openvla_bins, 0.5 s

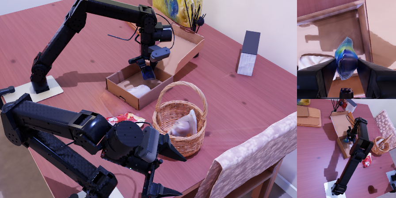R 74 185 800, 89 40 24, 18 -76 62, 88. L -3 -114 1371, 0 76 65, 85 -34 40, 36. Camera 854, 0 -77 -64

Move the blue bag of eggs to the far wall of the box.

128 128 128 128 128 128 255 128 136 135 128 128 128 89
